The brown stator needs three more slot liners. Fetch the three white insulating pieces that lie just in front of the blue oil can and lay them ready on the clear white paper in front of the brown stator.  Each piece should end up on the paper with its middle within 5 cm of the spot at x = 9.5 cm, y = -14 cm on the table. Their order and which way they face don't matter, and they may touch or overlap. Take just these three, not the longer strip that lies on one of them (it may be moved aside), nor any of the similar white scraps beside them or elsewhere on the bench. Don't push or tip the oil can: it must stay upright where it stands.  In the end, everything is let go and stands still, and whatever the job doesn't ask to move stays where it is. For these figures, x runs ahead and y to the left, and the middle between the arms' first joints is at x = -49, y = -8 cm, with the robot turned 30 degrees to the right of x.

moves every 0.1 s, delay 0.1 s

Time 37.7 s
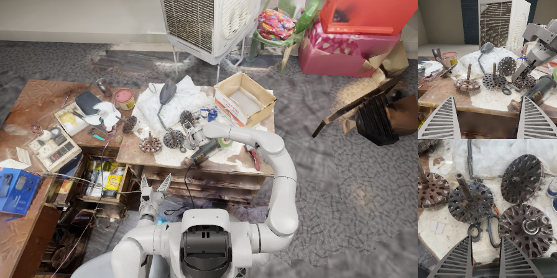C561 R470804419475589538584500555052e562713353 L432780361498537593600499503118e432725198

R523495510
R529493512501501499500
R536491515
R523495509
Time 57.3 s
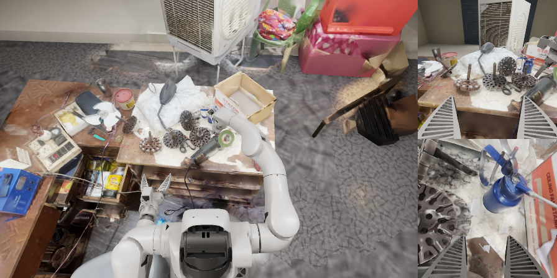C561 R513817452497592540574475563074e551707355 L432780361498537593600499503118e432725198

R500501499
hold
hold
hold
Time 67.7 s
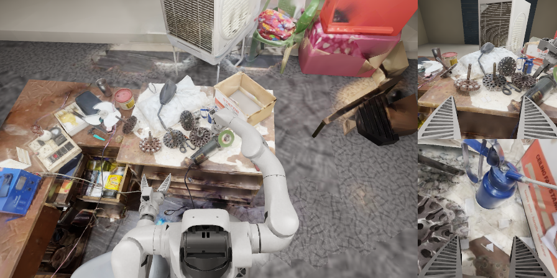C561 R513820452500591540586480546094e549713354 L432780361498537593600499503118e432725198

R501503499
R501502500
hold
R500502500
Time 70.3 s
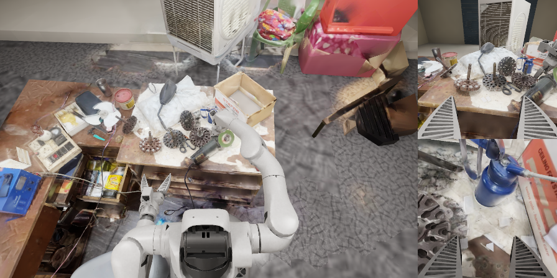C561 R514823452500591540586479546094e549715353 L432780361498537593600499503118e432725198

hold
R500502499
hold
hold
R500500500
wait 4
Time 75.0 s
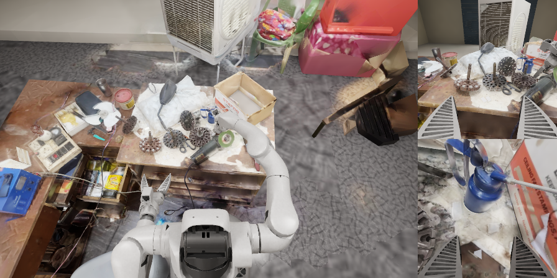C561 R518821457500588547586476544095e555714353 L432780361498537593600499503118e432725198

R500497501
R500498501
R500498501
hold
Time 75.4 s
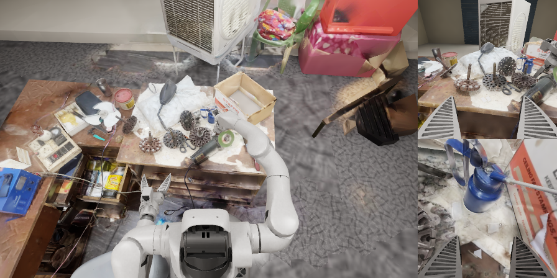C561 R518821457500588547586476544095e555714353 L432780361498537593600499503118e432725198

hold
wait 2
R499500499
R498499498
R496499497499499500500
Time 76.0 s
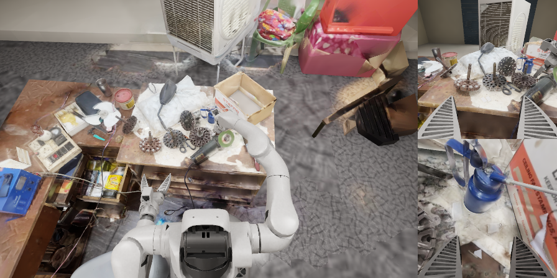C561 R517821457500588547587476544095e555714353 L432780361498537593600499503118e432725198

R495499498498499500500
R497499499
R498500499498499499500
R498502497
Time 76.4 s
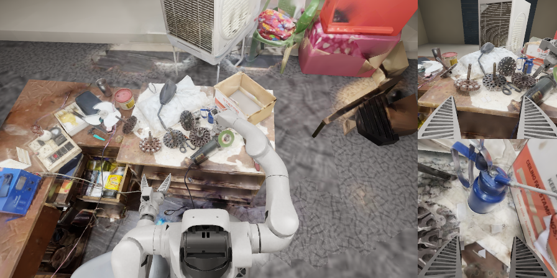C561 R515820456499589545586478545095e553714354 L432780361498537593600499503118e432725198

R499503498
R499505496498499499500
R498505494
R499504495
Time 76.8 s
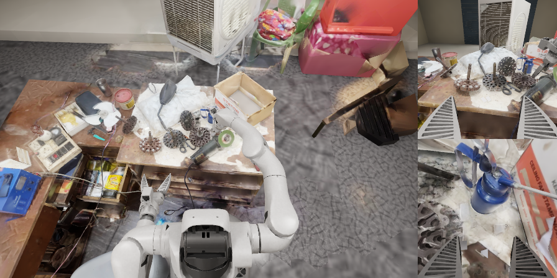C561 R514819455499590543586479546095e550714353 L432780361498537593600499503118e432725198

R499504495
R499503498
R499503501
R499502501
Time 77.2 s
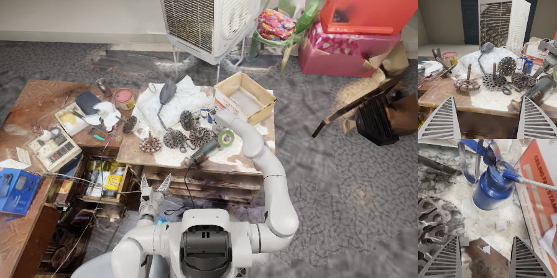C561 R514821454500591542586478547095e550714353 L432780361498537593600499503118e432725198

R499503500
R499503500
R500503501
R500504500
R500504500
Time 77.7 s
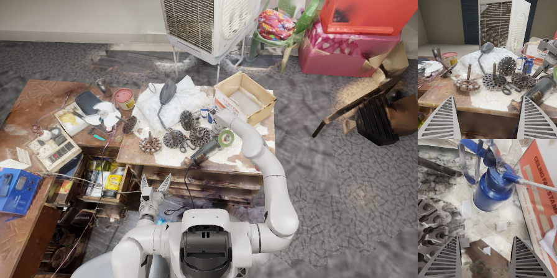C561 R514821454499591542586479547095e550715353 L432780361498537593600499503118e432725198

R501503500
R501502501
R501502501
R501502501
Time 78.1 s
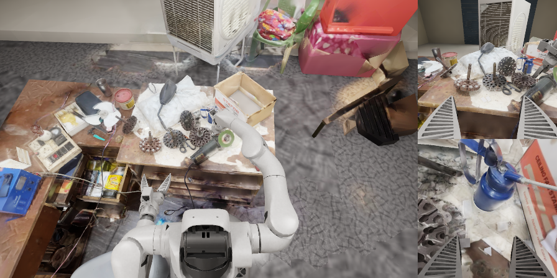C561 R514821454499591542586479547095e550715353 L432780361498537593600499503118e432725198

R501503500
R501502500
hold
R501501500
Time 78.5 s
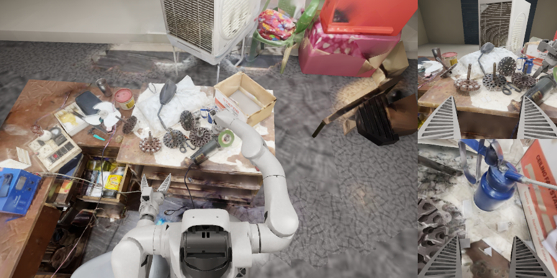C561 R514822454499590543586479547095e549715353 L432780361498537593600499503118e432725198

R500502500
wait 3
R500501500
hold
hold
R500501500
hold
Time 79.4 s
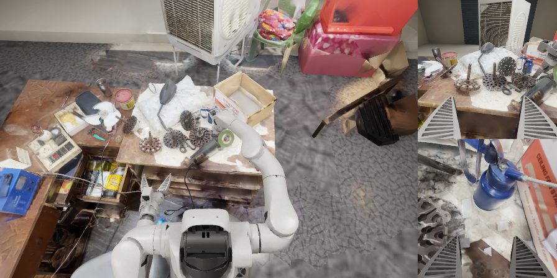C561 R514822454500590543586478547095e549716353 L432780361498537593600499503118e432725198

R500500500
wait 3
R501500501
R502500501
R502500501
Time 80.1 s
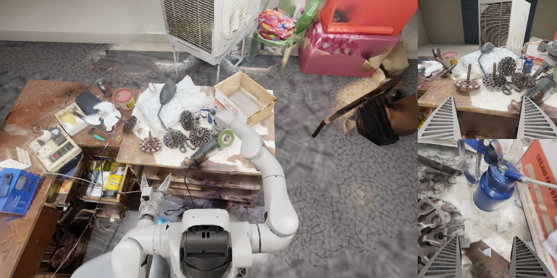C561 R514822454499590543586478547095e549716353 L432780361498537593600499503118e432725198

R502500502501500500500
R503501502e506499501
R504499502e507498501
R504498503e508498501
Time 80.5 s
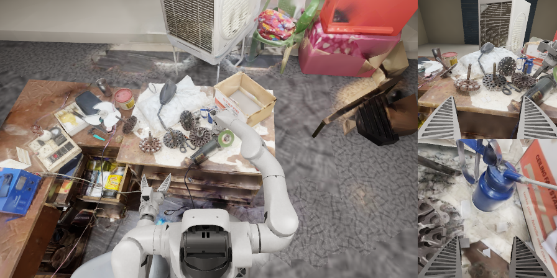C561 R514822455499590543586478547095e549716353 L432780361498537593600499503118e432725198

R504497503501500500500
R505495504
R505494504502501500500
R504495504
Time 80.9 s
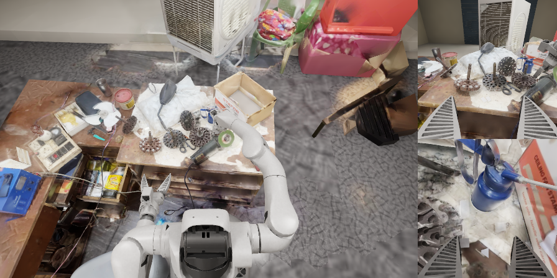C561 R515822455499590544585478547095e551715353 L432780361498537593600499503118e432725198

R501496503
R501497504
R502496504
R502499503501500500500
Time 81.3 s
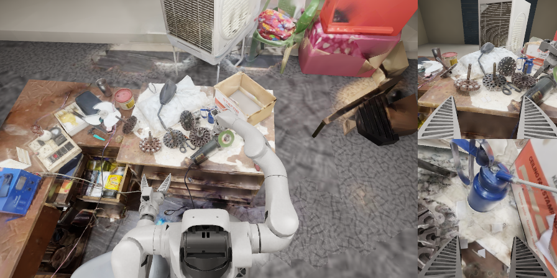C561 R516822456499589545586478546095e552715353 L432780361498537593600499503118e432725198

R502501503
R502502504
R502503503501500500500
R501504502
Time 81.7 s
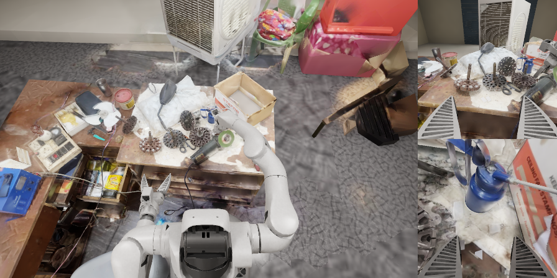C561 R517822457499589546586477546095e552715353 L432780361498537593600499503118e432725198

R502504502
R503503501501500500500
R505502500e506502500
R504499500
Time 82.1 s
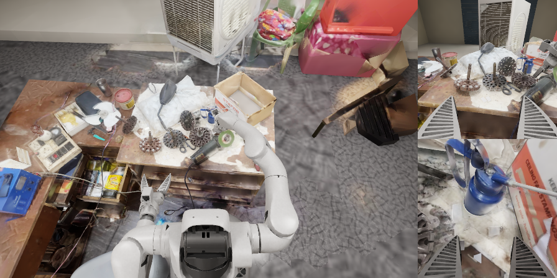C561 R517822459499588547586476546095e553716353 L432780361498537593600499503118e432725198

R506502500e504504499
R506501501501500499500
R504502500
R502502499
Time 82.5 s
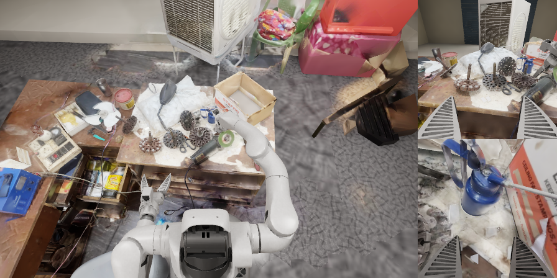C561 R518822459499587549586475546095e554716353 L432780361498537593600499503118e432725198

R502501498
R502500498
R502499498
R500500500
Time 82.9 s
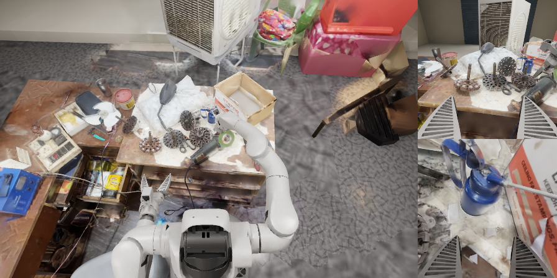C561 R518822460499587549586475546095e554716353 L432780361498537593600499503118e432725198

hold
hold
hold
hold
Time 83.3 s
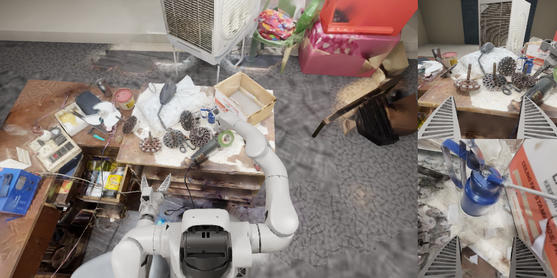C561 R518822460499588548586475546095e554716353 L432780361498537593600499503118e432725198

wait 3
R500497500
R499494501
R494489500500500502489
R488484500501499504489
R481489498499498509460
R479495498498498513464
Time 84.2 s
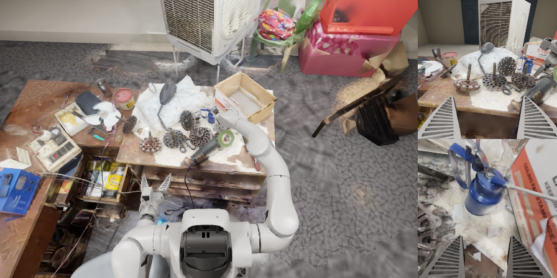C561 R516820458496588547585479547073e556714353 L432780361498537593600499503118e432725198

R485497499499499510485
R488497499499500507500
R486498498498499506500
R487498498498499505500
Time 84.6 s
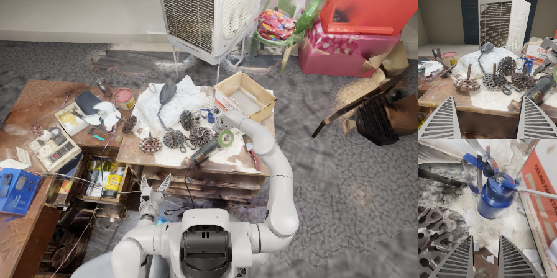C561 R510819456485589544586490549046e560713353 L432780361498537593600499503118e432725198

R490500497499500504500
R492500497499500503500
R492500498499500503500
R491499499499500504500
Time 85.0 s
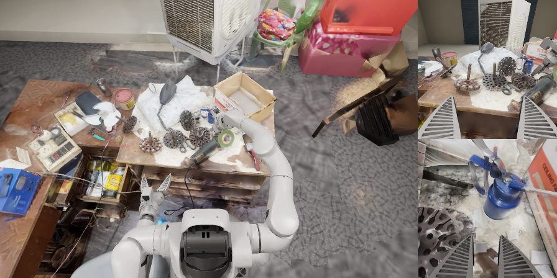C561 R508820455481589542586495550046e560714353 L432780361498537593600499503118e432725198

R491499498499500504500
R491499498499500503500
R493499500
R495498501
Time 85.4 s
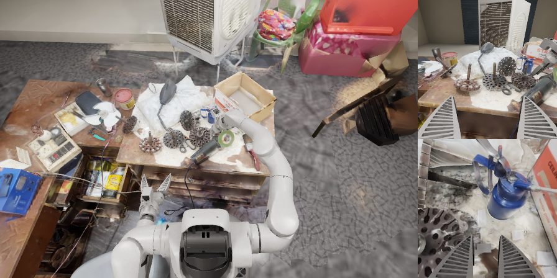C561 R506820454478589540586498551046e560714353 L432780361498537593600499503118e432725198

R496498500
R496498500
R496498500
R496498500
R498499500
hold
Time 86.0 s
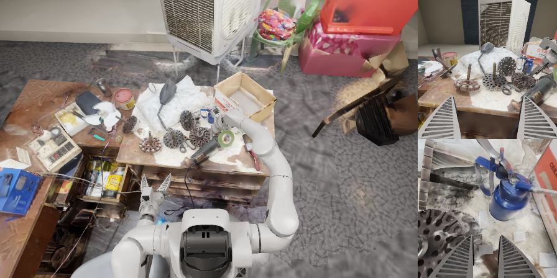C561 R505820454477589540586499551046e559715353 L432780361498537593600499503118e432725198

hold
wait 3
R499502501500500500486
R499504501500500500486
R499506501500500500495
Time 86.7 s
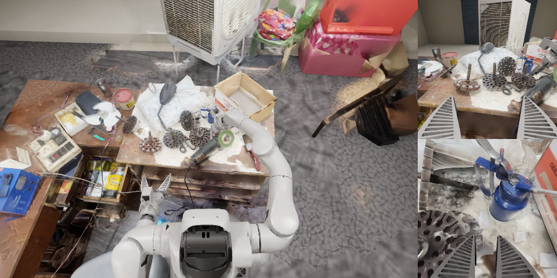C561 R505820454477589540586500550034e559715353 L432780361498537593600499503118e432725198

R500505501
R501505501
R502506500
R502507500
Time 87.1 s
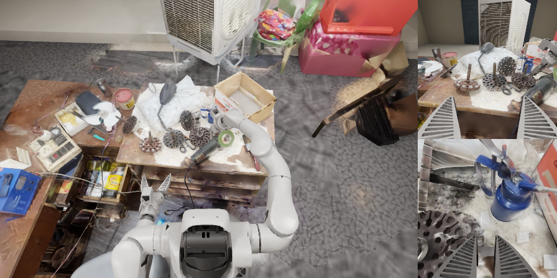C561 R504822454476588540587500550031e557716353 L432780361498537593600499503118e432725198

R503506499
R504505498499499499500
R505504497
R505504496498500498500
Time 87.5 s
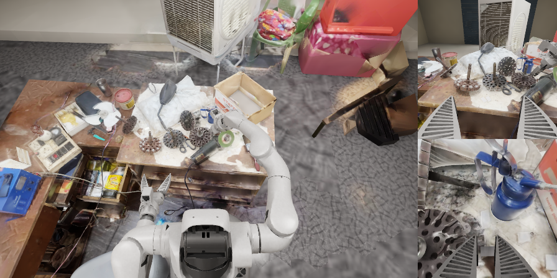C561 R504823454476589540586501551031e557717353 L432780361498537593600499503118e432725198

R504504497e494503499
R503504498
R502504498
R502503498
